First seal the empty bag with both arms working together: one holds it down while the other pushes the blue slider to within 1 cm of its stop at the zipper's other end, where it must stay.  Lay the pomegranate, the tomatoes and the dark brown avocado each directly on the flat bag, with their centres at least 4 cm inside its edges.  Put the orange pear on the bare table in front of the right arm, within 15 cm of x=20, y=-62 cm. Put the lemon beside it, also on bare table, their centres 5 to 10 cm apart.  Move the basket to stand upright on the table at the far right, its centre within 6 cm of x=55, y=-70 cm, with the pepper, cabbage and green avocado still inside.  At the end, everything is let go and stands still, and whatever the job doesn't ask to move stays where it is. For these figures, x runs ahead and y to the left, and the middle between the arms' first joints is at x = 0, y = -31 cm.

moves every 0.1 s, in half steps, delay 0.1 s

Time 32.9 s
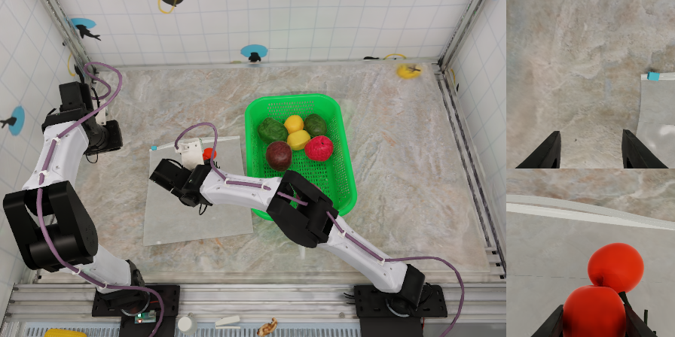C560 R460733383504562579597479512032 L401701389492590543598499519034

R504502506
R502500504
R502496504
R500496502
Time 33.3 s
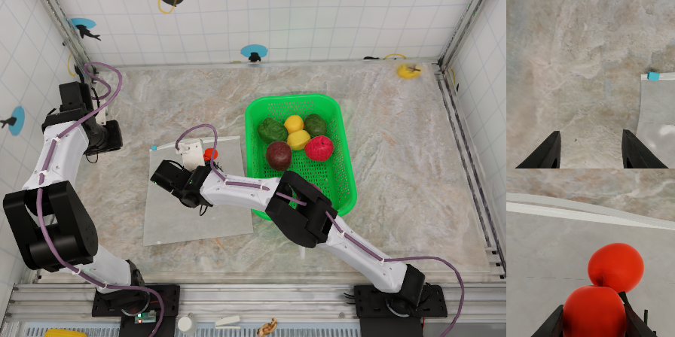C560 R460734384505561579597478511032 L401701389492590543598499519034

hold
hold
hold
R498498500500500502530
R498498500500500500530
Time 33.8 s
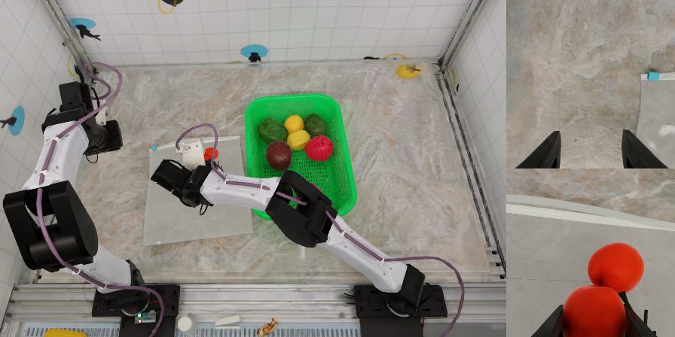C560 R461734384505561579597478510035 L401701389492590543598499519034

R498498500500500500523
hold
hold
hold
